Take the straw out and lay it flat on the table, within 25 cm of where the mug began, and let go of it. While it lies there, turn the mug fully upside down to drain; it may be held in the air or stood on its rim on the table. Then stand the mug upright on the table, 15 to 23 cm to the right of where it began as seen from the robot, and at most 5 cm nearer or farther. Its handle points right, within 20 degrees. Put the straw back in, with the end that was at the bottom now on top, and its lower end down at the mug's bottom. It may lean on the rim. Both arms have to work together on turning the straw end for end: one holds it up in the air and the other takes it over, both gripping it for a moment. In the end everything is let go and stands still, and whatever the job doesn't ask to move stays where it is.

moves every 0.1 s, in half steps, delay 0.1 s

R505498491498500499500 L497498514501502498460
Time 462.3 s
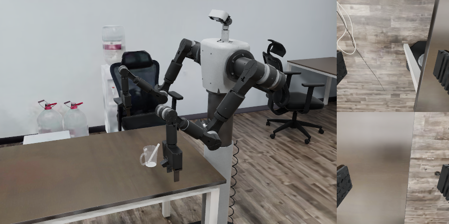C520 R429700786502600501465500594080e490678816 L506698579504600500464501593080e555675628

R504492484497500503500 L487492523500502500460
R515488461491502501500 L477490556500506496471
R523484443485502501500 L471488583501510492490e497500514
R533478421478502501500 L464484608503514492495e493498519
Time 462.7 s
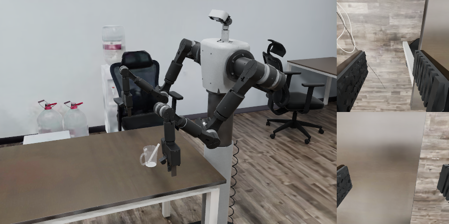C520 R433699780504600495465506594080e491679812 L504697588507600501466501594040e554674632

R541476411477502498500 L466484615500516489500
R544476403475502497500e524508451 L460482626502516490500
R544476403475502499500e528508453 L459482630503516491500e477480539
R543476407477500500500 L460482630503516491500e478484509
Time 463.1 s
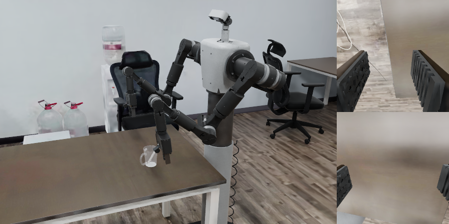C520 R442695762507597478468523592080e497681802 L498695613516599502477502597038e551672639

R543476405477502500500 L463482623500518489500
R544476403475502499500 L462482620500518487500
R546476404475502497500 L461482624502516490500e455464483
R546476404475502497500e528508487 L460480620500516489500
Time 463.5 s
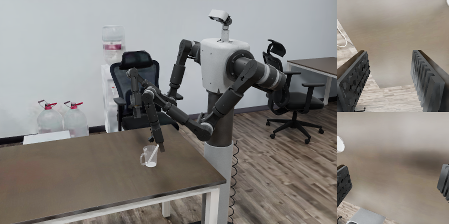C520 R452691743508592461469540586080e505683791 L492693641526597503488500599038e546668641

R546474404475502499500e510512531 L462480616500518489500
R538482427483500500500 L464480604499514491500
R533486440485500501500 L467482590498512493500e436428476
R522488453487502500500e500506523 L474486559499508497500
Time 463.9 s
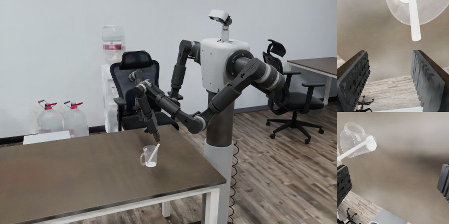C520 R461687726510585448471553580080e510684791 L487691663534594502498499600038e536659639

R509498480497500503500e501502509 L481486529496504499500
R502494488 L488492515e481474489
R496498499e501500496 L489494500
R493498502e504498489 L493496495
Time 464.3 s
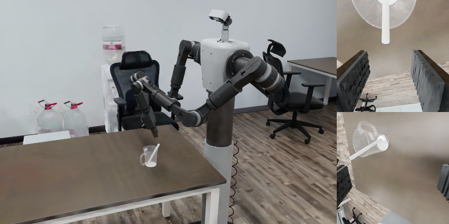C520 R465685719510581442472558576080e510685795 L484689673537593500503499600038e530651637

R496496499 L494496498
R496496499 L494496498
R496498500e502498490 L494496498
R496498499e505500487 L496498499
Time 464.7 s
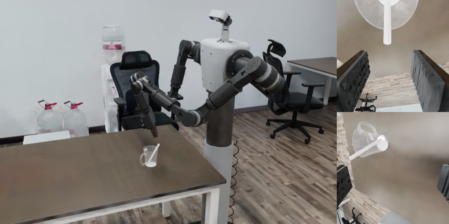C520 R465685719510581442472558576080e510685796 L484689672537593500503499600038e529650636

Re505500487
hold
hold
hold
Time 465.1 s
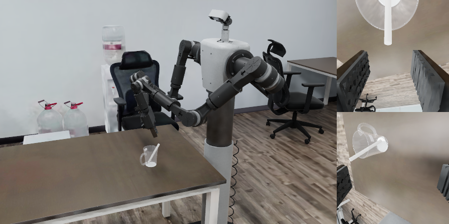C520 R464685719509581442472558577080e510685795 L483689672536593500502499600038e529651636

L501512498500500504500
L504524495500498506500
L510544491499496508500
L514560490500496511500e525536443
L518562492502498507493e521530442
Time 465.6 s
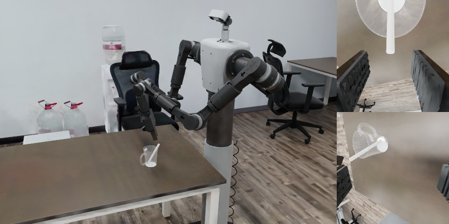C520 R464685719509581442472558577080e510685795 L483693671532595500501500600038e532654634

L517556483497500503493
L511538493
L509522499
L504510500500500500468
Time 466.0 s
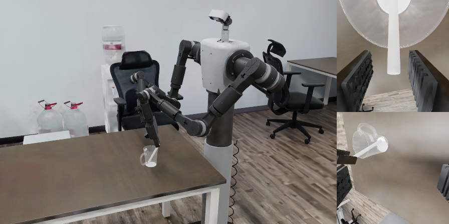C520 R464685719509581442472558577080e510685795 L486703670528596500500500600032e535659627

L502504501500500500468e498498489
L500500500500500500484e497496490
L499500497500500500491
L500500500500500500491
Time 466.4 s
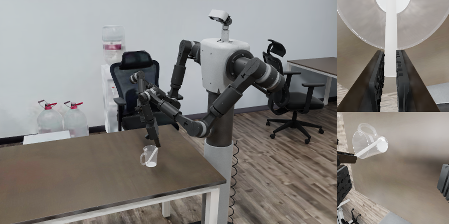C520 R464685719509581442472558577080e510685795 L487705671528596501500500600010e536659625

L500500500500500500491
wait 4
L500490500
L500480500
L498452499
L496426500
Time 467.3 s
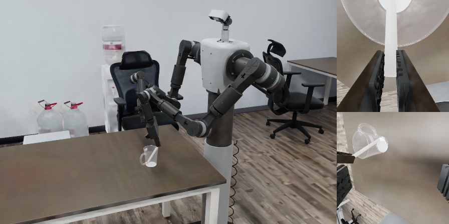C520 R464685719509581442472558577080e509685795 L487702670529596500500500600010e535658625

Re487498519 L489402500
Re485498522 L487392501e460444494
R499502504 L487414489507512509491e470454466
L488438470512522515491
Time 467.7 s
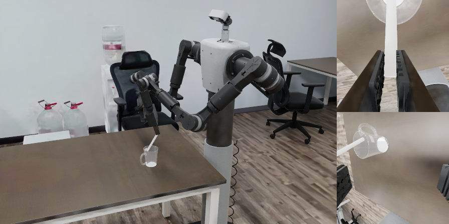C520 R464685719509581442472558577080e508685797 L486685670529596501499499600010e530651626

L495478449520534520491
L499504438527546525491
Re485498522 L503518429526548527491
Re483498524 L507522428526548527491
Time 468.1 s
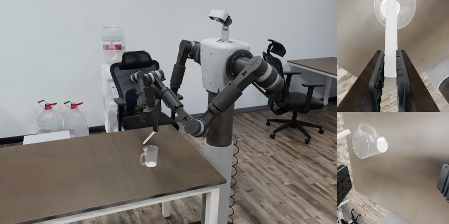C520 R464685719509581442472558577080e508685797 L484678661513598512532485593010e533652609

R498504495504498501464 L508524426527550525491
R500506483503496503464 L508524426527548525491
R501510458508492507479 L508528426527546525491
R501518441514490509495 L507532428527548525491
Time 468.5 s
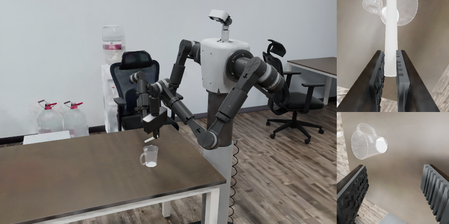C520 R464686717508583445469555578048e505684798 L485682648502595530569477568010e547658589

R501520417516486514500 L507554428525546524491
R501524404519484518500e459462451 L507574430526544522491
R503524399521482518500e458454442 L510592431527544520491
R500526402523482519500 L510598431526544522491
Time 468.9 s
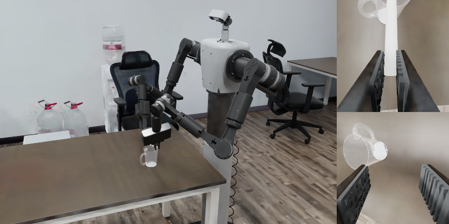C520 R463692700504590457456540581045e500678788 L486693635498587549593484532010e562663576

R503524399521482518500 L512600434525542520491
R503524399521484518500 L510600438525540520491
R501526398521484518500 L507596453518530515491e505514515
R501526398522484516500 L504594467512520509491e490514526
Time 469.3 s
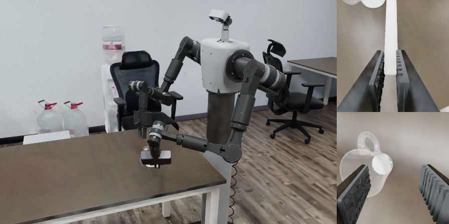C520 R463698680495596473443519580045e495667772 L487713622503577564600498498010e570665573

R502520413518486515500e481424425 L500578489508510503491
R502514426514488514500e483426436 L500564500
R496512454511492510500 L501540503
R498506470507496505500 L501522503
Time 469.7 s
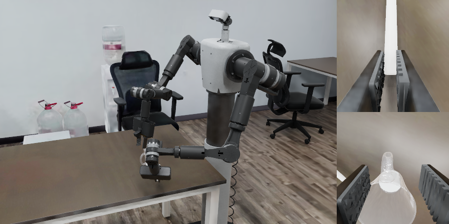C520 R464703664488598485433503575045e494653757 L488728619506574567600500491010e569667577

R497504486 L499508502
R497502497e488492504
R495504502e486498510
R492504504
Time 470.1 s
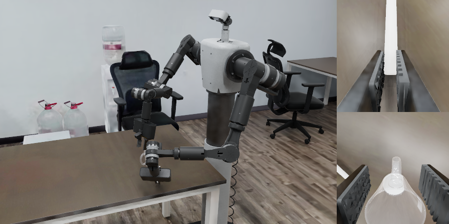C520 R464703661487598487432501573045e494649753 L488730619506574567600500491010e569668578

R492504504
R495504502
R497504503
hold
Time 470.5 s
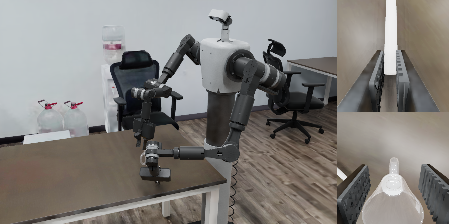C520 R463703661486598487432500574045e493649753 L488730620506574567600500491010e569668578

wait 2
L501502498
L501504498
L500506500
hold
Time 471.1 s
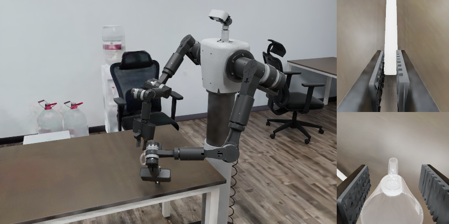C520 R463704661486598487432500574045e493649753 L488730619506574567600500491010e569668578

hold
L500504500
L500506500
L500506500
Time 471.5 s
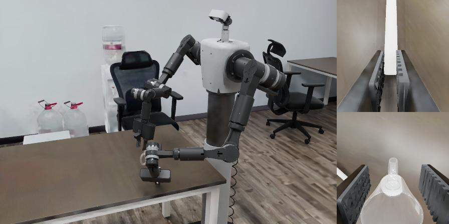C520 R463704661486598487432500574045e493649753 L488731619506574567600500491010e568668578

L500504500
L500504500
L500506500
L500506500
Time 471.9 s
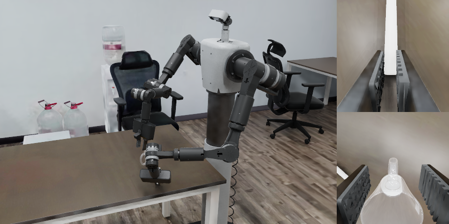C520 R463704661486598487432500574045e493649753 L488732619506574567600500491010e568668578

L500504500
L500500500
hold
L500500500
L501498498
L503496499
hold
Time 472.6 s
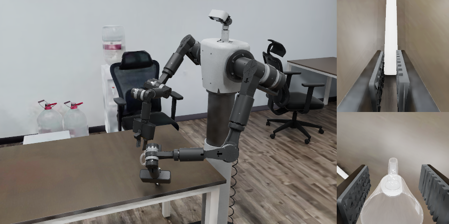C520 R463704661486598487432500574045e493649753 L488732619506574567600500491010e568668578

hold
hold
hold
R498510499 L500500500500500500514
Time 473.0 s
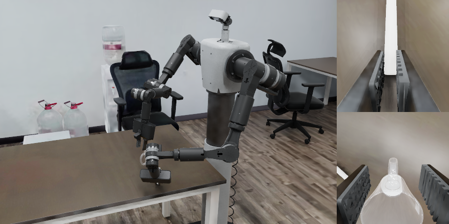C520 R463704661486598487432500574045e493649753 L488732620506574567600500491010e568668578

R498522499500504500500
R500544500500504500487
R500560500500504500487 L500500500500500500495
R501560503500502500495e497506509
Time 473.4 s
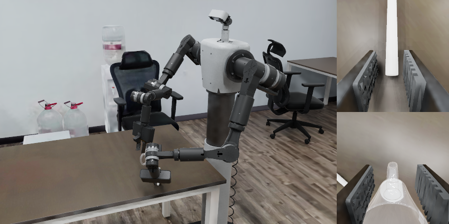C520 R462710661485598486434501575036e493650754 L488732620506574567600500491022e568668578

R503556503e493502508 L500500500500500500504
R498536506
R499520502
R500508500500500500466
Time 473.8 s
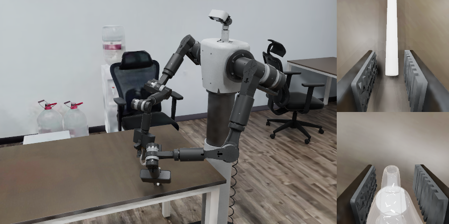C520 R463719661485598487435501576034e493651755 L488732620506574567600500491024e568668578

R502502501500500500466
R500500500500500500482
R500500500500500500488
R500500500500500500488
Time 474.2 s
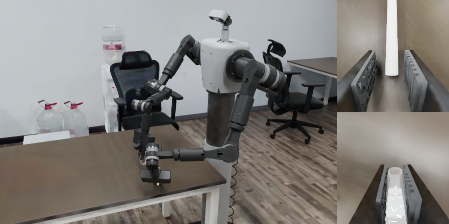C520 R463720661485598486435501576013e493651755 L488732620506574567600500491024e568668578

R500502500500500500488
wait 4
R500492500 L500496500
R500484500 L500492500
R494464504501500503490 L500484500498500499500
R488448508502500507490 L500478500496500500500
R468436522500504523490 L499478502489500502509
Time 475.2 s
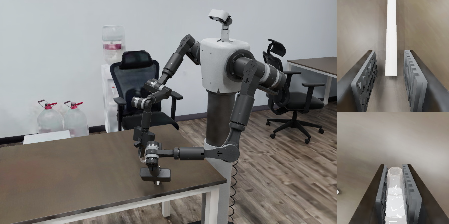C520 R462715662484598487435499576013e492651756 L488730620506574567600500491024e569668578

R452430538501506539490e460500539 L501480503482500502509
R435428555502506552490e454500549 L502486505478502502500
R421426565502508563490 L502492507473502503500
R426430569501508566490 L501494509471502502500
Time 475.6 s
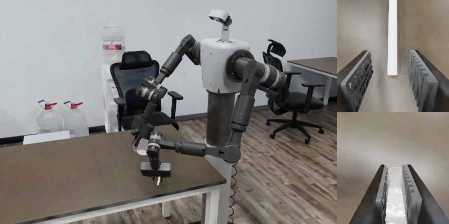C520 R453702669460591489440483578013e486651762 L488726620505582557600500492033e570668576

R431430566501506566490 L501494509471502502500
R438428564501506566490 L501492509471502504500
R445428563499506566490 L501490509471502504500
R453430559499504566490 L501492509471502502500e489506517
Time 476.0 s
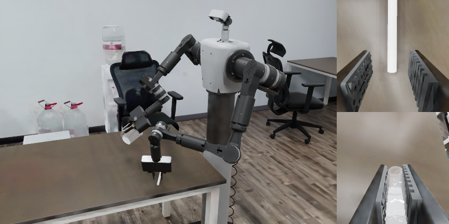C520 R438687683421561494461458582013e479652772 L488725621503593538600499492033e569668576

R458430557499504566490 L500492511471500502500e485508522
R465430555497504567490 L499492515473500503500
R468430552497502567490 L502492511473502503500
R476430549499500566490 L500492511475502504500
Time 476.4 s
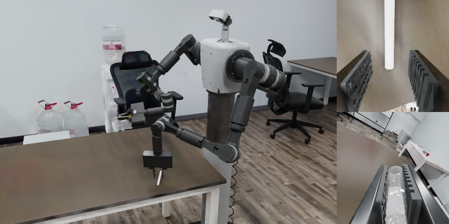C520 R428669696400509497493447585013e474651779 L489725622502599514600499493033e566669580

R479430550499500566490e488504532 L498492510480502503500
R487430546497500565490e489506530 L500496506487502501500
R493436548497500565490 L499496504491502501500
R499434542497498565490 Le501512520
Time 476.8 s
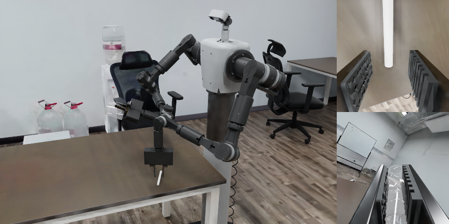C520 R424653707408460498518453586013e471650785 L489724623501600501600499492033e563669583

R504432542499496566490 Le505516521
R510430538499494566490 L500500506
R514430537499494566490 L500502504
R522430534499494566490
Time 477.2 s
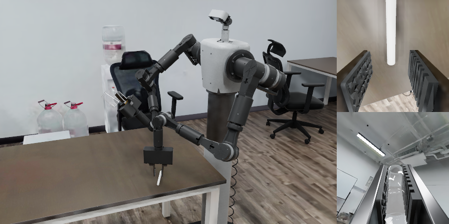C520 R426638715438422497535468588013e467647788 L488723623500600499600500492033e563670585

R525428531501494566490
R532428529501492566490
R536430528503490567490
R537436522503492561490 Le504508512
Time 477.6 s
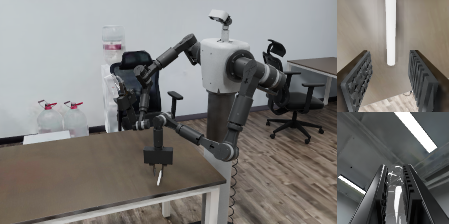C520 R432625721476403495541485590013e463641788 L489723623500600499600500492033e563670585

R534442519502494552490 Le504510512
R523460513502496535490
R512476507502498522490
R506490502500498511490
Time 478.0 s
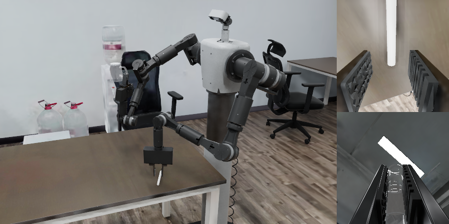C520 R439614725513401493539499592013e458632789 L488723623500600500600500492033e563671587

R502496501
hold
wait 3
R493506502498498493490
R485514501499494487490
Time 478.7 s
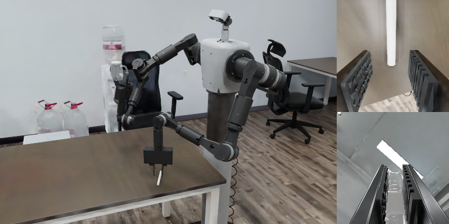C520 R439613726518402493538500592013e458631789 L488723623500600500600500492033e563671587

R471534502497486469490
R458550504491478454490
R456562505488476446490
R456566505487476442490
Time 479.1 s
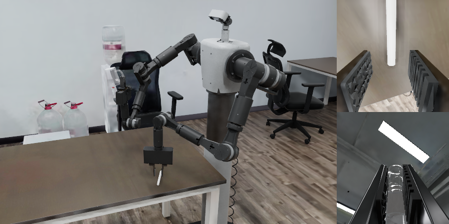C520 R432620727493400498526497597013e461637788 L488723623500600500600500492033e563671587

R459568506484476441490
R461566507479476441490
R468566505476478442490
R474566507475480442490
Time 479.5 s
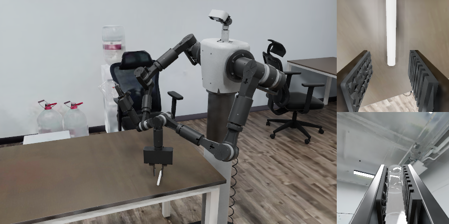C520 R423634728451413506507503600013e465645790 L488723623500600500600500492033e563671587

R478568507473484441490
R482566508472486443490
R489564507469488444490
R493564508468490443490
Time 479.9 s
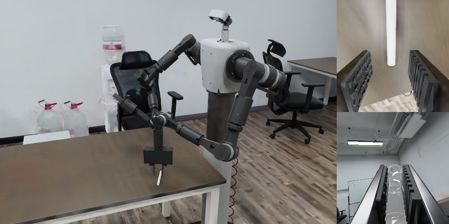C520 R418649729418444513500522598013e467650794 L488723623500600500600500492033e563671587

R500566506466494443490
R505564508466498443490
R511564506466500443490
R514562507468504443490
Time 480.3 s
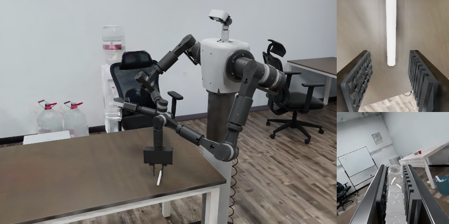C520 R418661730403481518509541591013e469654797 L488723623500600500600500492033e563671587

R521562508468508443490e527534508
R525562507468510443490e530536507
R531564507468514443490
R534562506469516444490
